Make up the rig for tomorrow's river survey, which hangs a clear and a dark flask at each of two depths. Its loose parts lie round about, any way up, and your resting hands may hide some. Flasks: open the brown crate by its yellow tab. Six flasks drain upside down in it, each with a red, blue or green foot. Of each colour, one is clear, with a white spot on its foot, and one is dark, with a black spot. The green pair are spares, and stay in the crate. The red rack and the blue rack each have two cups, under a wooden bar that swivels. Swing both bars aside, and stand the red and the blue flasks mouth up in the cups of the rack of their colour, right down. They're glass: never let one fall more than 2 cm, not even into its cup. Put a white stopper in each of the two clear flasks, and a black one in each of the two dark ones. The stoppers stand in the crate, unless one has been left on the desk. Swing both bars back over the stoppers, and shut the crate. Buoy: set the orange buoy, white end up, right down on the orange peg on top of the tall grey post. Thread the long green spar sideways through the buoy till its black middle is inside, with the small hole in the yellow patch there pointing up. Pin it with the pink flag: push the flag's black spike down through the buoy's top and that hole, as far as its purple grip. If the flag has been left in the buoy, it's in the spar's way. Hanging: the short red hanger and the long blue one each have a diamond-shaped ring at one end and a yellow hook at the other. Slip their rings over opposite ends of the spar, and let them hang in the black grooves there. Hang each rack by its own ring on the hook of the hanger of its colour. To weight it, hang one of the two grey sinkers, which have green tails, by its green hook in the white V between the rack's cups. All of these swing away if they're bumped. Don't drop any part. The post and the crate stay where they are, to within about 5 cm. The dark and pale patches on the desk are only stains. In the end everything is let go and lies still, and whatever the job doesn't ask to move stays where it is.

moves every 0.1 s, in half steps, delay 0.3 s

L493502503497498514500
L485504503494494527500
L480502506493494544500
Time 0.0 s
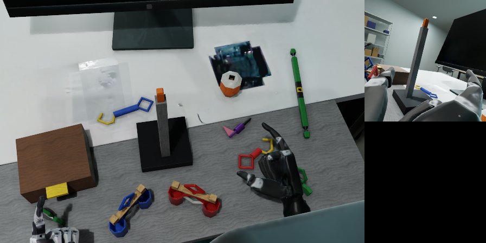C562 R533680328413463532542476588095e574705233 L444673290537416540442512580095e474705197

L474502507491494553500
L475502511492496562469
L479502512492496568469
L485502513494500570488
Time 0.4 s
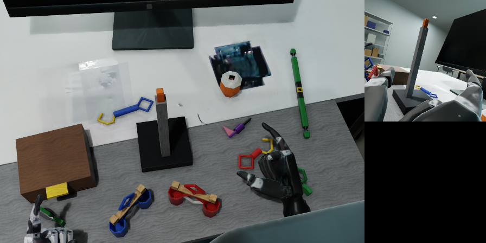C562 R533680328413463532542476588095e574705233 L443674291552428545438504578095e469705197

L489502514496502571500
L493506515498504569500
L497508516498506569500
L499514516498508569500
